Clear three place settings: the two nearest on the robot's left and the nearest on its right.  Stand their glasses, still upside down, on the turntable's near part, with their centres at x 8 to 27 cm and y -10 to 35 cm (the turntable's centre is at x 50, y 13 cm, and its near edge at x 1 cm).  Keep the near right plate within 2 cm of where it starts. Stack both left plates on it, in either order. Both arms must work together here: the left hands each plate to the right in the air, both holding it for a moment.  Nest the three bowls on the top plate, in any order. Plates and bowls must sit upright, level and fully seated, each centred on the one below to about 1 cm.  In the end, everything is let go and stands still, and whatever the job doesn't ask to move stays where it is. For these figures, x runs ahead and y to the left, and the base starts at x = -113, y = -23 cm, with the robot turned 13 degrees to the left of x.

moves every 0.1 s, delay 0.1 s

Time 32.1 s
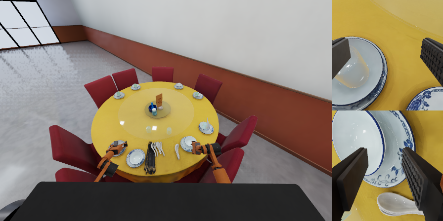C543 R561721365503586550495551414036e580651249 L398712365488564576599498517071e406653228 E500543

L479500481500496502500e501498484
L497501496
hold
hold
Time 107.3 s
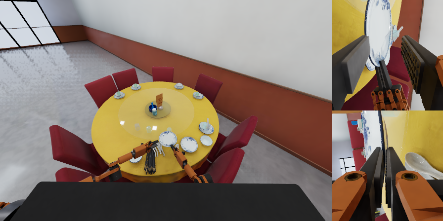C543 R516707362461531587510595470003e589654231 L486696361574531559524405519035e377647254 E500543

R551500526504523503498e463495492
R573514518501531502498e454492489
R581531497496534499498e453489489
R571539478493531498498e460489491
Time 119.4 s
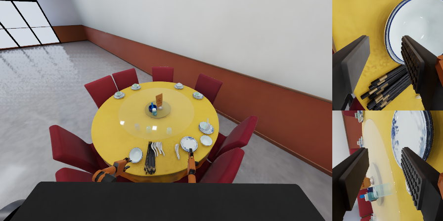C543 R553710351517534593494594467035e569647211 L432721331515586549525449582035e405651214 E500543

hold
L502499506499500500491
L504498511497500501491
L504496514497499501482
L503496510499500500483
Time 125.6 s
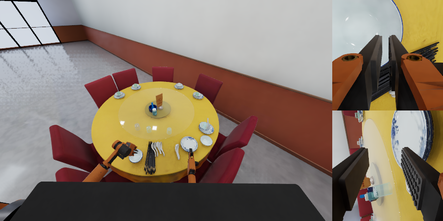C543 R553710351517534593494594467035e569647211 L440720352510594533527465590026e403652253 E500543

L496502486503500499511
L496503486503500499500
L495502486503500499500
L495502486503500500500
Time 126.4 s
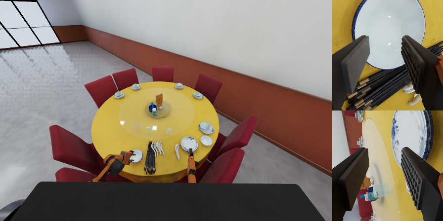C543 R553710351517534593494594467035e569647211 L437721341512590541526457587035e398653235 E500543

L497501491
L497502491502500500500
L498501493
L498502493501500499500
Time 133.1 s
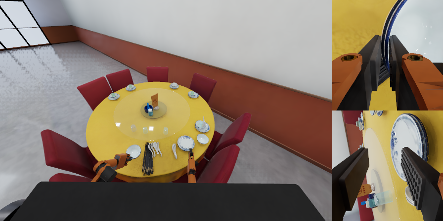C543 R554710351518534592494594467035e569647211 L436711337515587547525450583008e394652227 E500543

B500500480
B500500480
B500500480
B500500480
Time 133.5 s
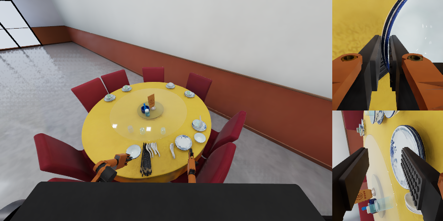C543 R554710351518534592494594467035e569647211 L436711337515587547525450583008e394652227 E500543

B500500481
B500500481
B500500481
B500500480
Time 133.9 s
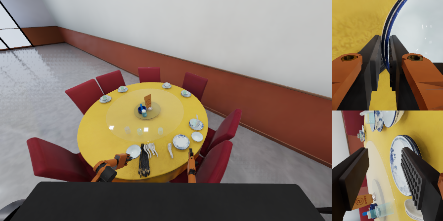C543 R548710351519534592494594467035e561647211 L429711338516587547526450583008e387653229 E500543

B500500480
B500500480
B500500480
B500500486
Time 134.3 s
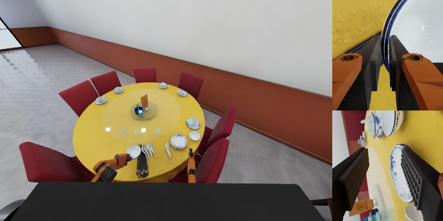C543 R548710351519534592493594467035e561647211 L429711338516587547526450583008e387653228 E500543

B500500491
hold
hold
hold
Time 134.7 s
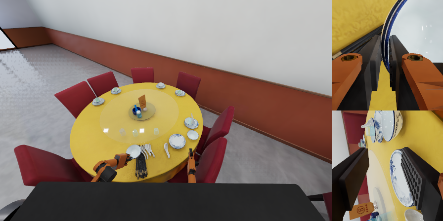C543 R547710351518534592494594467035e561647211 L428711338515587547525450583008e387653228 E500543

hold
hold
R499498503500499500500e500500500
R494495511500496501500e499501503
R489490521501494501500e497501509
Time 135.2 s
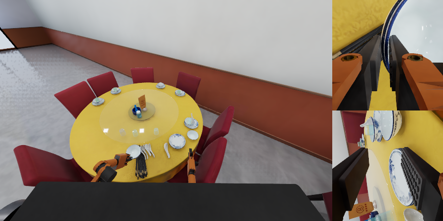C543 R546710353515534593494594466035e561648213 L428711338515587547525450583008e387653228 E500543

R485485530501492501500e496502514
R482482535500490501500e495502518
R483482537500489501500e494502520
R485483536498488500500e494501522
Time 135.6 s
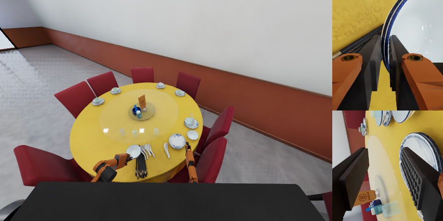C543 R539703367501534594497594466035e559648219 L428711338515587547525450583008e387653228 E500543

R490487532496489497500e494501523
R494490528495491498500e494500523
R499495523494491498500e496500523
R506499518493492495500e496500521
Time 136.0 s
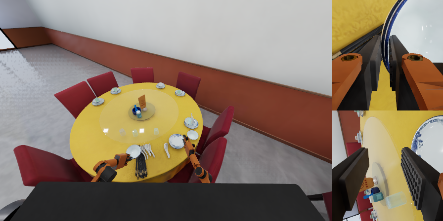C543 R536699379488541590507591460035e557648228 L428711338515587547525450583008e387653228 E500543

R508501513493495498500e496499519
R509502509493497497500e496499516
R508503505494498499500e497499512
R506502503497498499500e498499507
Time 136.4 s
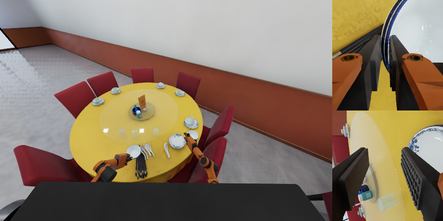C543 R540700383484551585512586451035e556648234 L428711338515587547525450583008e387653228 E500543

R502501501e500500503
hold
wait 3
R502505501498500499500e500500504
R507517505493498498500e506502516
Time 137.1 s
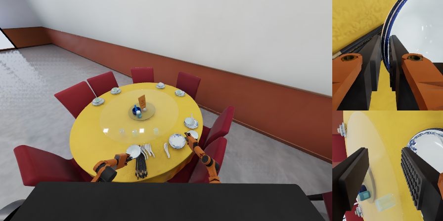C543 R540701383484552584512585449035e557648238 L428711338515587547525450583008e387653228 E500543

R516530508488496497500e514503530
R529538509483496496500e520502541
R541539508480498495500e524500547
R549533505479501495500e525497548
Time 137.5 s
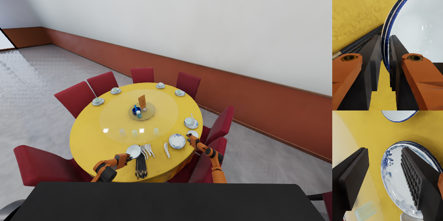C543 R554718385484574565518567428035e564648253 L428711338515587547525450583008e387653228 E500543

R551525501480503495500e523494544
R545515499484504496500e518493535
R529506499491503497500e511495521
R511502500497501499500e504498508
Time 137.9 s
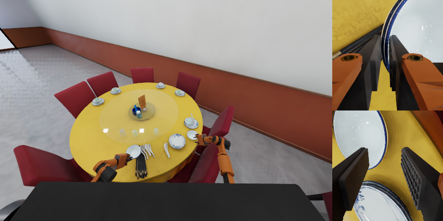C543 R569723385490586550517551416035e570646265 L428711338515587547525450583008e387653227 E500543

R502501500
hold
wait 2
L504502502e502501502
L514505507500502499493e506502509
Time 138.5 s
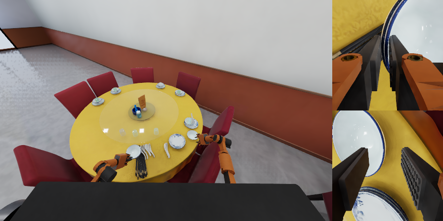C543 R569723385490586550517551416035e571646266 L429712338515587547526450583008e388653230 E500543

L528509514499505498493e510503519
L541512520499506497493e515504529
L553512525499508497493e519503537
L562511529499510496493e523501544
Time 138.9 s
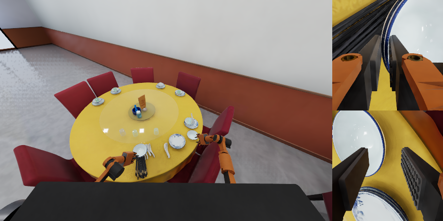C543 R569723385490586550517551416035e571646266 L445717345522587544531451581008e394654240 E500543

L569509532500511496493e526498549
L572505533500511497493e528494554
L573502533500512498493e530489557
L571499533500513499493e531484558
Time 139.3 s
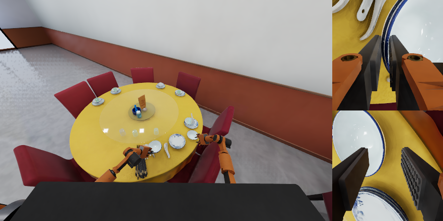C543 R569723385490586550517551416035e571646266 L475720357533586538542450576008e405651260 E500543

L567494533501512499493e531480556
L560491531502511500493e530476553
L552489529502511502493e528473549
L543488527502509503493e527471545
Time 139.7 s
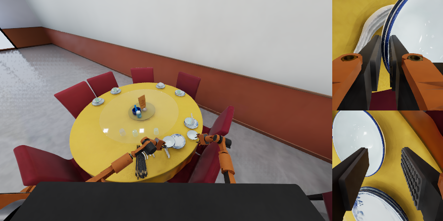C543 R569723385490586550517551416035e571646266 L501719369539586533555450567008e417642281 E500543

L535487525502507503493e524471538
L526488522503506503493e521473531
L519489519503505503493e516477524
L512492515502504502493e513482517
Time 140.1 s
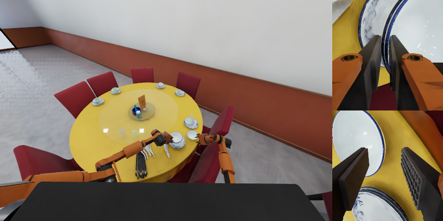C543 R569723385490586550517551416035e571646266 L512714378538587532563450560008e426632295 E500543

L507494509e508489510
L503497503e503496504
hold
hold
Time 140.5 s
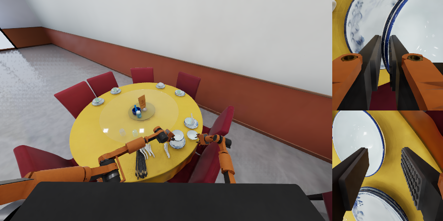C543 R569723385490586550517551416035e571646267 L514712380538587532565450558008e429629298 E500543

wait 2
R499504503499500500493 L501507499
R498508506499500500493 L501513499
R498507507500500500494 L500512499
R499508506 L501512499
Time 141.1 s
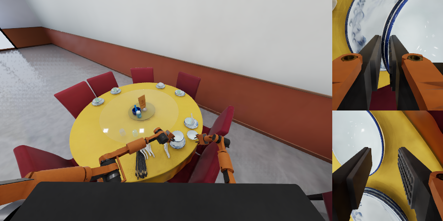C543 R568726386490587549518550415028e572645269 L515716379538587532564450558008e430628298 E500543

R499509506 L501514499
R499509507 L500514498e502496504
R499509507 L500514499e503496504
R500506505 L500510500
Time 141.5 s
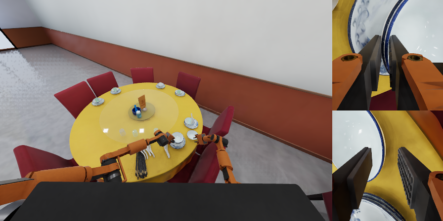C543 R567730389490587549518550415028e573644272 L514722379538587532564450558008e431628298 E500543

R499508505 L501509499
R499511506 L501511500
R500507505 L500508500
R500502502500500500491
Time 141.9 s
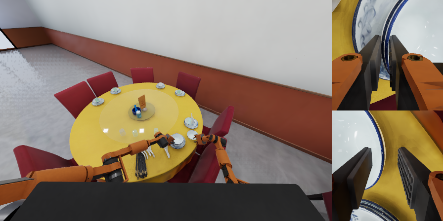C543 R567733391490587549517550415028e573643274 L515726379538587532564450558008e433627299 E500543

R500500500500500500491
R500500500500500500483
R500500500500500500487
R500500500500500500489
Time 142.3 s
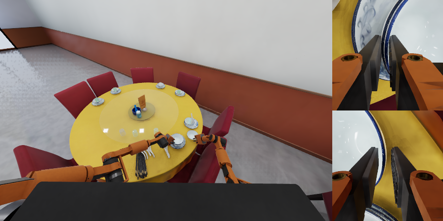C543 R567733391490587549517550415003e574642275 L515726379538587532564450558008e433627299 E500543

hold
hold
hold
R500495500
R500488500
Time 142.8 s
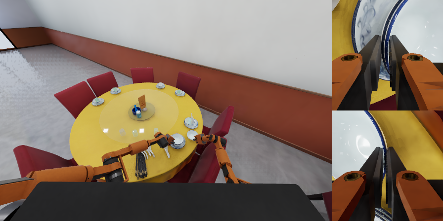C543 R567733390490587548518549415003e573643275 L515726379538587532564450558008e433627299 E500543

R501490500
R500491501
R500488500
R500486500
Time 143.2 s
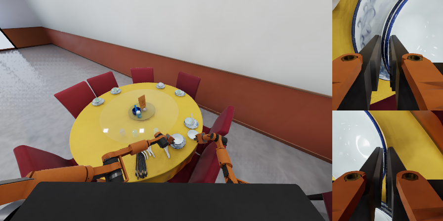C543 R568728390490587548518549415003e573643274 L515726379538587532564450558008e433627299 E500543

R500486500
R500486500
R500487500e504502498
R500488500e505502499
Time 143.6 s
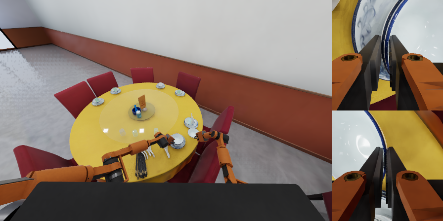C543 R567722391490587548518550415003e572643273 L515726379538587532564450558008e433627299 E500543

R501489500
R500490501
R500491501
R500492500
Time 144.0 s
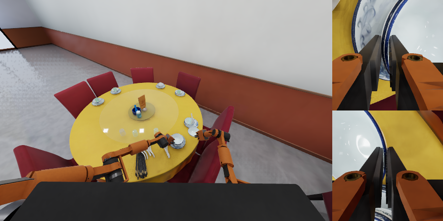C543 R568717391490587548518549415003e573643273 L515726379538587532564450558008e433627299 E500543

R500493500
R500494500
R500494500
R500494501
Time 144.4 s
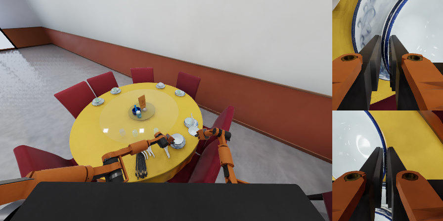C543 R568715391490587548518549415003e572643273 L515726379538587532564450558008e433627299 E500543

R500495500
R500496500
R500496500
R500496500
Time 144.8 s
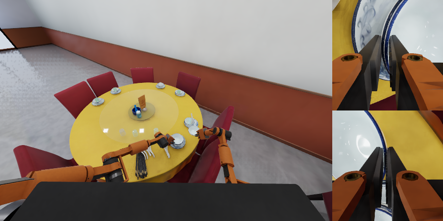C543 R568713390490587548518549415003e572643273 L515726379538587532564450558008e433627299 E500543

R500496501e506501500
R500496501e506502500
R502495501
R500495500
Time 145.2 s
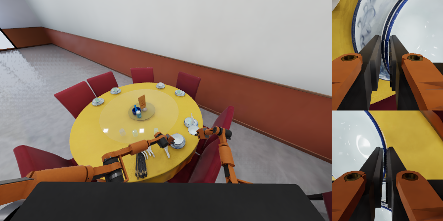C543 R567711390490587548518549415003e573643273 L515726379538587532564450558008e433627299 E500543

R500496500
R500496500
R500496500
hold
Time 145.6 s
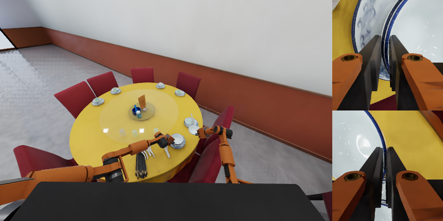C543 R568710390490587548518549415003e573643273 L515726379538587532564450558008e433627299 E500543

hold
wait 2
L500503500
L500505500
L500503500500500500526
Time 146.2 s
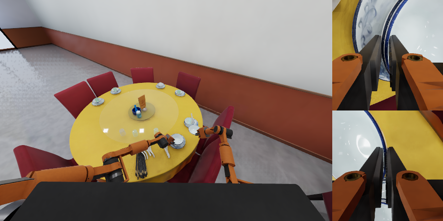C543 R568710390490587548518549415003e573643273 L515727379538587533564450558008e433626299 E500543

L501501500500500500526
L500501500500500501523
L500500500500500500506
hold
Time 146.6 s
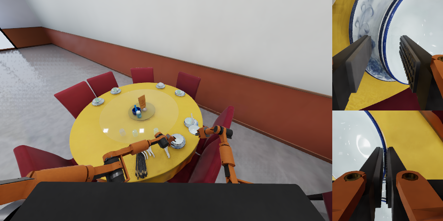C543 R568710390490587548518549415003e573643273 L516726379538586533565449557031e434626299 E500543

hold
hold
L496492496
L492483493
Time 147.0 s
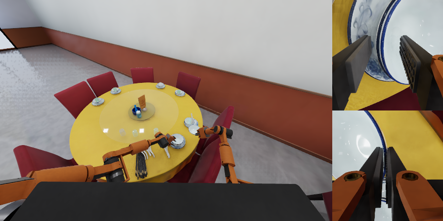C543 R568710390490587548518549415003e573643273 L515722379539586533564449557031e429629298 E500543

L481471493501500499500
L472463494502500498500
L475476499502500498540
L484491503502500498540
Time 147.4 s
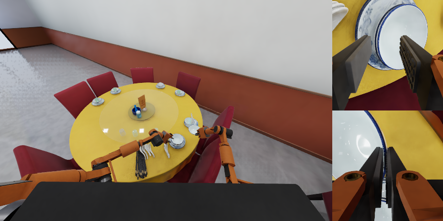C543 R568709390490587548518549415003e573643273 L506711379541584536563446556042e418634295 E500543

L489495505502500498531
L490495506502500498512
L490496505502500498500
L491496504
